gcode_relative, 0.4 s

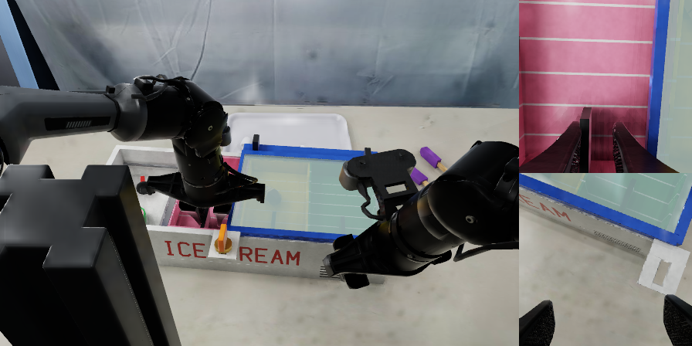R 187 -173 151, 40 15 -91, 35 -94 0, 74. L 320 40 80, 18 0 -98, -7 -100 -1, 22. Camera -157 -48 592, 75 2 -66, 3 -100 0

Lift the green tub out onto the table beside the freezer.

T1 G91 G1 X0.0 Y0.0 Z0.0 A0.0 B0.0 C0.0 S74.4
T2 G91 G1 X4.4 Y22.6 Z41.5 A0.4 B-0.1 C-0.3 S62.2
